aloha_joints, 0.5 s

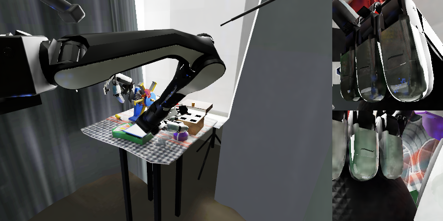R joints -51 -69 44 -135 -57 -9, 437 -189 57, 39 -32 -86, -64 -77 0, 37, tips 52 105 67, 58 46 74, 21 78 1, 33 77 -15, 45 76 -30. L joints 23 -51 68 -60 2 104, 476 196 89, -12 -65 -75, 99 -17 -1, 30, tips 28 -108 69, 31 -56 76, 12 -85 1, 27 -83 -11, 43 -81 -24. Camera -200 -564 416, 75 55 -37, 59 -81 0
[0.400, -0.899, 1.194, -1.049, 0.033, 1.811, 0.30, 0.028, -0.108, 0.069, 0.031, -0.056, 0.076, 0.012, -0.085, 0.001, 0.027, -0.083, -0.011, 0.043, -0.081, -0.024, -0.883, -1.208, 0.760, -2.349, -0.986, -0.157, 0.38, 0.052, 0.105, 0.067, 0.058, 0.046, 0.074, 0.021, 0.078, 0.001, 0.033, 0.077, -0.015, 0.045, 0.076, -0.030]

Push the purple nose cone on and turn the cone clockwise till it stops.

[0.475, -0.811, 0.900, -1.578, -0.272, 2.456, 0.28, 0.028, -0.108, 0.069, 0.031, -0.056, 0.076, 0.012, -0.085, 0.001, 0.027, -0.083, -0.011, 0.043, -0.081, -0.024, -0.894, -1.227, 0.775, -2.357, -0.993, -0.152, 0.00, 0.052, 0.097, 0.065, 0.058, 0.052, 0.072, 0.021, 0.078, 0.001, 0.033, 0.077, -0.015, 0.045, 0.076, -0.030]
